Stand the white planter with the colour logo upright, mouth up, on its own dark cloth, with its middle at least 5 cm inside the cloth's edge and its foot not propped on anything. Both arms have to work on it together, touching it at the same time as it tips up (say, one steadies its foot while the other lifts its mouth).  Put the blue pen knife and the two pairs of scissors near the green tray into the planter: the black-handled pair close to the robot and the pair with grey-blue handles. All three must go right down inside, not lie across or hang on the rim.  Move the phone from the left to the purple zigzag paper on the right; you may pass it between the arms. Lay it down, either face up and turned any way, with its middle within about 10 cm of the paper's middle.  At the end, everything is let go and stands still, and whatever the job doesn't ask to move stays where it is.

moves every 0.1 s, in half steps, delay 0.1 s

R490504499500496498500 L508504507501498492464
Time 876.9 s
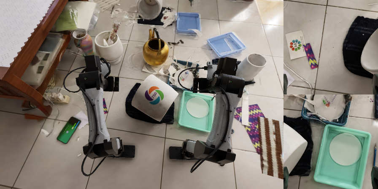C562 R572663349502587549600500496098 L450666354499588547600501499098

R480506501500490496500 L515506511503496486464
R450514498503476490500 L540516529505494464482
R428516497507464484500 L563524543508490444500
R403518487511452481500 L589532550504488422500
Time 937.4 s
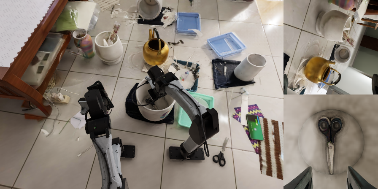C562 R514696355488597521586499551042 L446664345484546587472413541097

R568372537514526507500
R619436543510542505500
R647472547510552503500
R667490526508556503500
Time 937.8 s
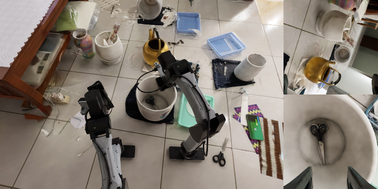C562 R526677360489595529593499538042 L446664345484546587472413541097

R672492502510556501500
R674496478510552499500
R671502466508548497500
R670514450502540494500
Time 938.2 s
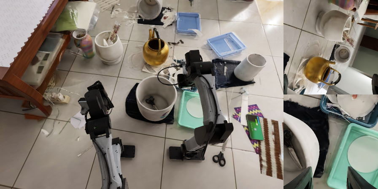C562 R555679362500594533600499505042 L446664345484546587472413541097

R667524440498534494500
R660532425494526494500
R653536415495520492500
R638542398492512493500
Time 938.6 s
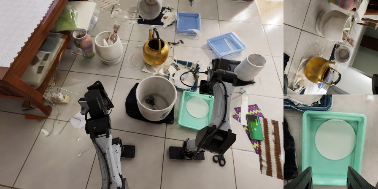C562 R585685352511596527597495478042 L446664345484546587472413541097

R625546385490508495500
R604550369490504497500
R588552360492504499500
R565552348494502502514
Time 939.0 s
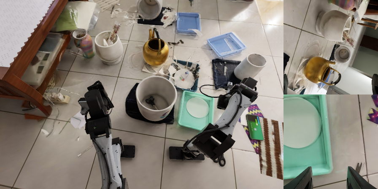C562 R610696328515598516592492462042 L446664345484546587472413541097

R549554343496502504514
R523556341498502504506
R506560340500502504500
R479560350502502504500
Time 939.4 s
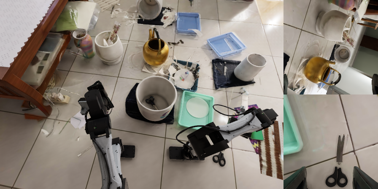C562 R616706302512599510588494452055 L446664345484546587472413541097

R464558361504500502500
R461560401506496500500
R469560434506494498500
R482552475506490496500
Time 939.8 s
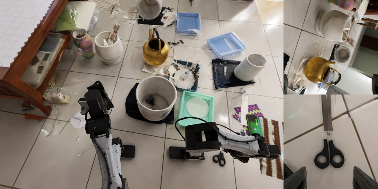C562 R612718279508599508583498444055 L446664345484546587472413541097

R492540495506490496500
R498520506506492496500
R498508506506494498500
R498502504506496498500
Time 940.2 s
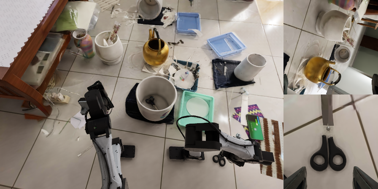C562 R610724277509599509585497447055 L446664345484546587472413541097

R500502504506498498500
R500502504506498498500
R500502504506498498500
hold
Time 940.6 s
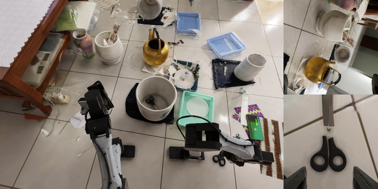C562 R610724277509599510585498447055 L446664345484546587472413541097

hold
hold
hold
hold
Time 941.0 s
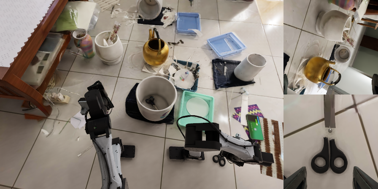C562 R610724277509599512585498448055 L446664345484546587472413541097

hold
R500514502
R502528504
R501550510
R501566514
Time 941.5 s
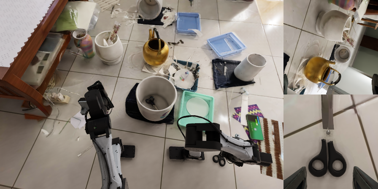C562 R611727277511599512585497448055 L446664345484546587472413541097

R497566516
R495556516502502506500
R497542512
R497534512
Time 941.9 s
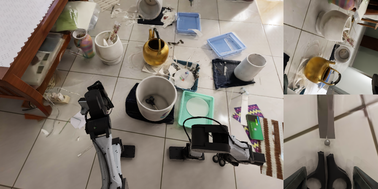C562 R612738278511599512585497448055 L446664345484546587472413541097

R497520510
R497508510
R499502508
R499502508
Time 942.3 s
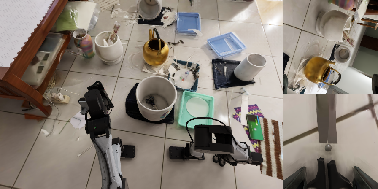C562 R611741279510599512585498448055 L446664345484546587472413541097

R499502508
R499502508
R499502508
R499502508
R499502508
R499500508
R499500508500500502460
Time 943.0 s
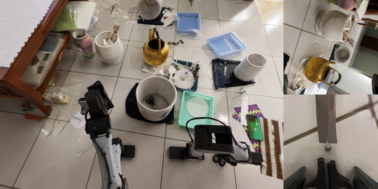C562 R611741279510599512585498447055 L446664345484546587472413541097

R499500508500500502460
R498500504500500502465
R498500500498500502477
R498500500498500502477
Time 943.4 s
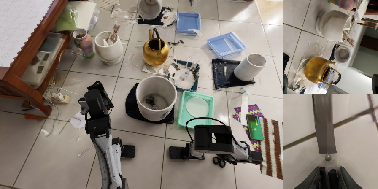C562 R612741280510599513585498448023 L446664345484546587472413541097

R498500500498500502477
hold
hold
hold
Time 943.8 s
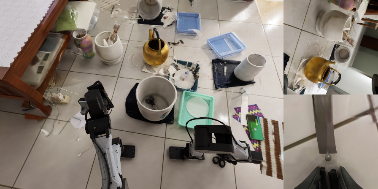C562 R612741280510599513585498447023 L446664345484546587472413541097

hold
R498482496
R498464494
R506420500
R528378504497496488490
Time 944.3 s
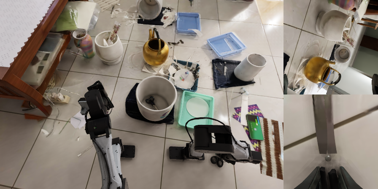C562 R608739281503599513585504447023 L446664345484546587472413541097

R560360552498490476490
R573368596498484474490
R556386634502484478490
R537394649503490480490
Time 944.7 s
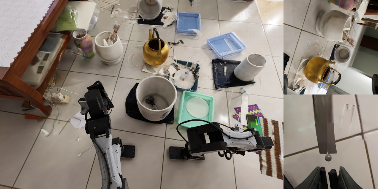C562 R614718295509599513592497461023 L446664345484546587472413541097

R509404655507494484490
R491406656511498487490
R465406650513500489490
R449406647515500491490
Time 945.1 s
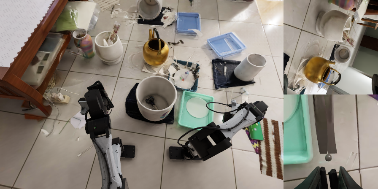C562 R612706319511598516596494472023 L446664345484546587472413541097

R428406637519498493490
R415406628520498495490
R392410609520496499490
R377412595520494501490
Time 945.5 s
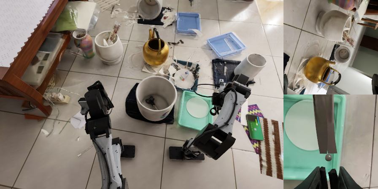C562 R596693343510597524598494483023 L446664345484546587472413541097

R364420576516490503490
R359424566514486503490
R354436550510480503490
R351442537508474505490
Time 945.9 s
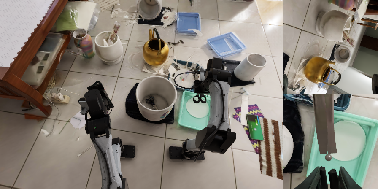C562 R570683356503596529600497498023 L446664345484546587472413541097

R350454517504466502490
R351460507502460502490
R355470486498456500490
R358474472496452498490
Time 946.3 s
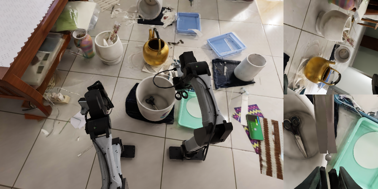C562 R542678357494597525597500524023 L446664345484546587472413541097

R376502463492456495490
R392528464492460495490
R437572477488476493490
R471610490487488491490
